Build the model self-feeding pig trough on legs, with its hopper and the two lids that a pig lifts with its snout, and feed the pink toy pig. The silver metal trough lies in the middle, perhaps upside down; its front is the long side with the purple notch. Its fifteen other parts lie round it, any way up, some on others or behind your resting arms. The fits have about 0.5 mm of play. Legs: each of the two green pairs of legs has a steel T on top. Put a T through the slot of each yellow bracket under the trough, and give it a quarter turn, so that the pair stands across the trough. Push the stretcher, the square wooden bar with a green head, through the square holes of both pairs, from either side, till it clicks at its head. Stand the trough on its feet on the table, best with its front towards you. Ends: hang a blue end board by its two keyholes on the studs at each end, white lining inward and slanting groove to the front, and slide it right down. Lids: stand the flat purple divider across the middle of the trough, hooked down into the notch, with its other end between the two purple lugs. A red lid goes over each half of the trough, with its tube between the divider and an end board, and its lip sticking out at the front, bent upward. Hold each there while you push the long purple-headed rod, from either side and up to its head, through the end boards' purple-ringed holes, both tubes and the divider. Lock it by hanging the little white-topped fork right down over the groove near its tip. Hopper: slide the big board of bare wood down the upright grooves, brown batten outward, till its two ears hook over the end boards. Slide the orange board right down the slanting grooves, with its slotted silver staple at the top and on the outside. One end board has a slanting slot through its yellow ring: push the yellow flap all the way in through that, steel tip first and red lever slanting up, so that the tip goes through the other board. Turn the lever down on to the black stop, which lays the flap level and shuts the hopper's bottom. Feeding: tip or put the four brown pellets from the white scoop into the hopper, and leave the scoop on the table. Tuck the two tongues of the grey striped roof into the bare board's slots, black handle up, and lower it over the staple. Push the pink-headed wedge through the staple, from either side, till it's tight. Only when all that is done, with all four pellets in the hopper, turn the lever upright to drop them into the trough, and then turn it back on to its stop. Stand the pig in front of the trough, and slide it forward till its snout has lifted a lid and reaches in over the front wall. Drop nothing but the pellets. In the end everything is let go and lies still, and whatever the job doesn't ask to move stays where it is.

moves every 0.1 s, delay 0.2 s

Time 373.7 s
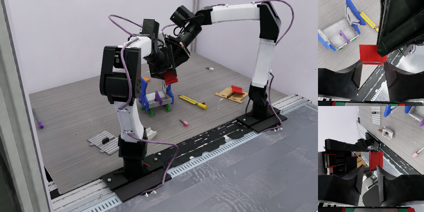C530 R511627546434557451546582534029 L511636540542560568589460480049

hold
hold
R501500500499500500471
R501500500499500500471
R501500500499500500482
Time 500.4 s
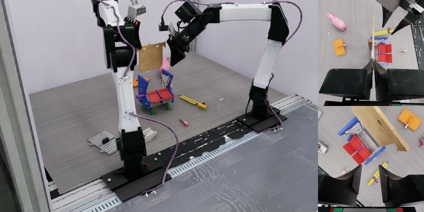C530 R514634571432572515519498598038 L484617570576550542549499413004

L499504505502499501497
L500506506
L501505507503500501497
L501500505504500501497
L501498502504500501497
L501497501503500501497
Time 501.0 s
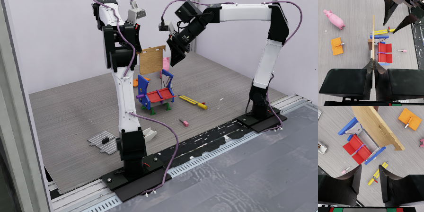C530 R514634571432572515519498598038 L484621571576550542550497413004

L501493500504500501497
L501489500505500502497
L501489500505500502497
L501489500504500502497
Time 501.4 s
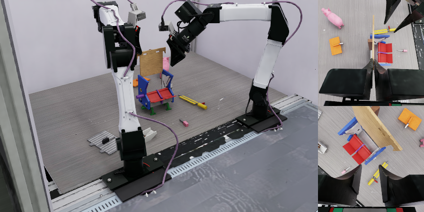C530 R514634571432572515519498598038 L484623571576550541550495413004

L501488500504500502497
L501489499504500502497
L500489499504500502497
L499490500504500501497
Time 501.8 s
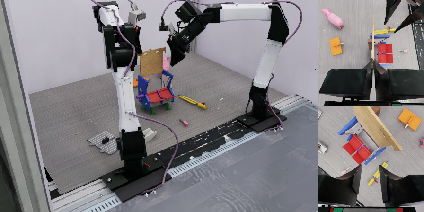C530 R514634571432572515519498598038 L485623571576550541550496413004

L499494500
L498499501
L498501502
L499501502
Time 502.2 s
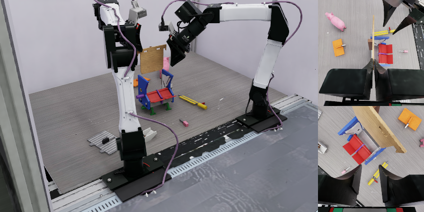C530 R514634571432572515519498598038 L485620571576549543550499413004

L499501502
L499501501
L499501501
L499501501
L499501501
L499501501
L499502501
L499502501
L500503501
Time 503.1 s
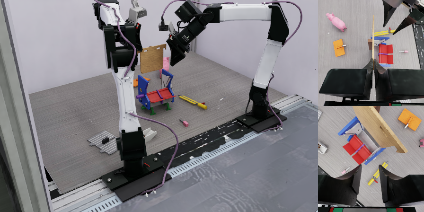C530 R514634571432572515519498598038 L485620571576549543550500413004

L500503501
L500503500
L500503500
L500503500
L500503500
L500502500
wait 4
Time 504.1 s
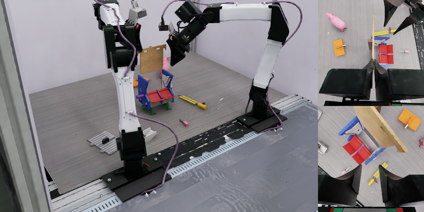C530 R514634571432572515519498598038 L485620571576549543549500413004

L500501500
L499501500501500501497
L498502499
L498503499
L498503499
L499503499
L499502499
L499502499
L499502499
hold
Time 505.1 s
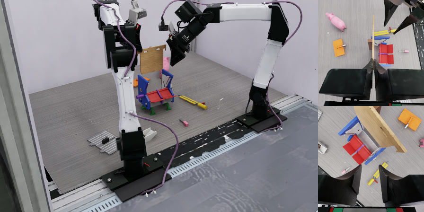C530 R514634571432572515519498598038 L485621571576549543549499413004

L499498499
L499496499
L499498500
L498501500502499501497
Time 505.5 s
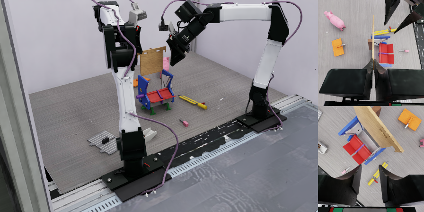C530 R514634571432572515519498598038 L485623572576550542549499413004

hold
L499503500
L498503501
L498503501
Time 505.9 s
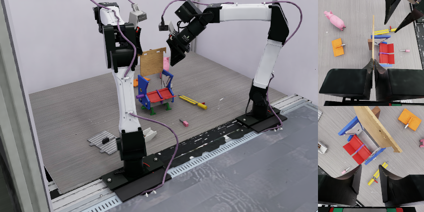C530 R514634571432572515519498598038 L485624572576549543549500413004

L498504500
L498504500
L499503500
L499503499
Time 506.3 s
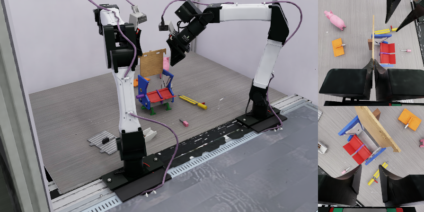C530 R514634571432572515519498598038 L485626572576549543549500413004

L499503499500499500497
L499503498
hold
hold
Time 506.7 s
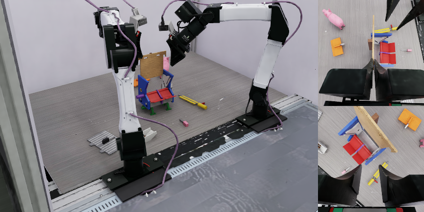C530 R514634571432572515519498598038 L485628571576549543549500413004

L499498499
L499497499
L499498499
L499498499
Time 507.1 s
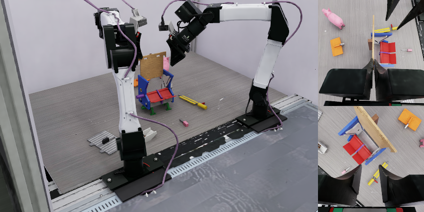C530 R514634571432572515519498598038 L485628571576549543549501413004

hold
hold
hold
hold
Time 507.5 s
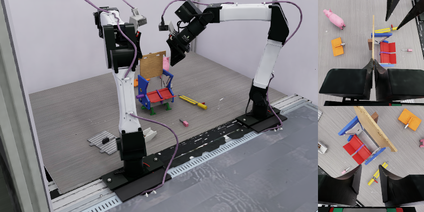C530 R514634571432572515519498598038 L485628571575549543549501413004

L500503501
L500506502
L500508502501500500497
L500510502
L499510502
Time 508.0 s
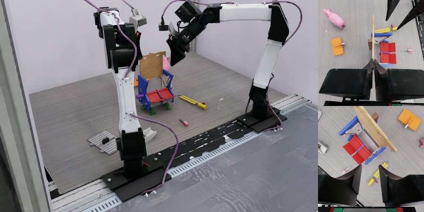C530 R514634571432572515519498598038 L485629571575549543550500413004

L499506503
L499506503
L500506502
L500506502
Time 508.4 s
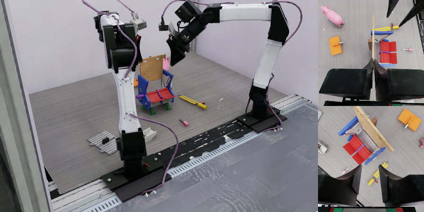C530 R514634571432572515519498598038 L485632571575549543550500413004

L500507502
L499507503
L499506503
L499507503
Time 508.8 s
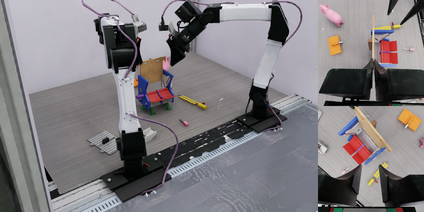C530 R514634571432572515519498598038 L485634571575549543550500413004

L499508502
L499508502
L499507503
L500506503
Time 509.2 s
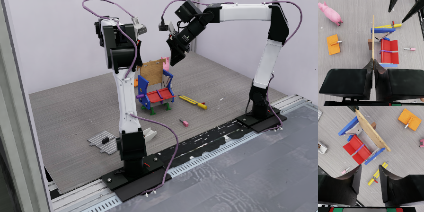C530 R514634571432572515519498598038 L485637571575549543550500413004

L500506503
L500507502
L500507503
L500506503
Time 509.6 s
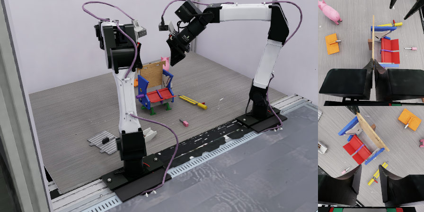C530 R514634571432572515519498598038 L485639571575549543550500413004

L500507503501500501497
L500508503
L500508503
L500509502
